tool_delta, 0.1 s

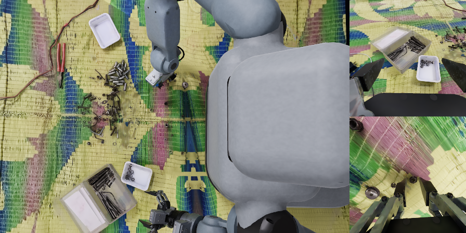R -33 1345 253, 0 100 0, -75 0 66, 25. L -118 1135 -262, -79 59 14, 18 1 98, 101. Camera 1358, 0 100 6, 100 0 0

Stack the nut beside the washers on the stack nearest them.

R500500500500500500480 L500500500
